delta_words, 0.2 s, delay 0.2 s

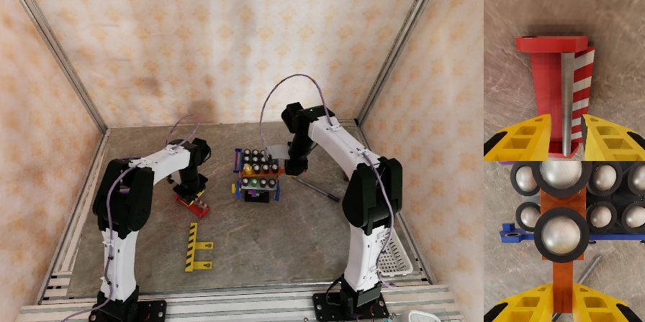R 170 681 509, -9 99 6, 6 -5 100, 14. L -158 799 467, -3 100 -4, 59 5 80, 25. Camera 833, 1 78 62, 100 -2 0

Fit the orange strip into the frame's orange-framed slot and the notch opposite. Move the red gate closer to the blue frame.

R right 0 tipaway 0 close 14 L right 1 up 26 tipaway 1 tipright 1 open 1
